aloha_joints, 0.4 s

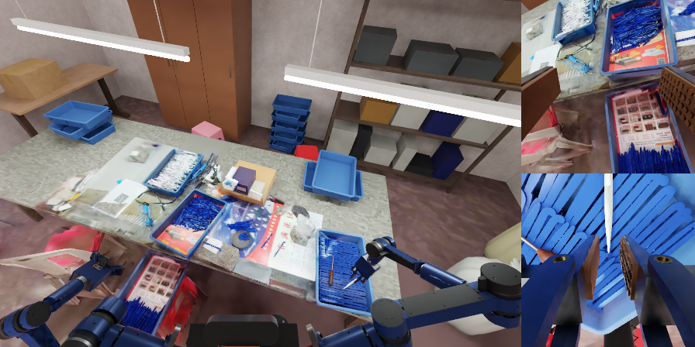R joints -23 -8 -117 -73 -60 -96, 317 -541 127, -7 12 -99, -87 -49 0, 17. L joints -63 -107 -148 93 -97 -124, 318 536 381, 79 -8 -60, -36 -87 -35, 75. Camera -105 -18 1298, 71 -3 -71, -1 -100 3
[-1.106, -1.862, -2.586, 1.629, -1.692, -2.172, 1.00, -0.408, -0.141, -2.047, -1.268, -1.039, -1.678, 0.23]

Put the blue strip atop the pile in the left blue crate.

[-0.831, -1.499, -2.490, 1.320, -1.589, -1.894, 1.00, -0.408, -0.141, -2.047, -1.268, -1.039, -1.678, 0.22]
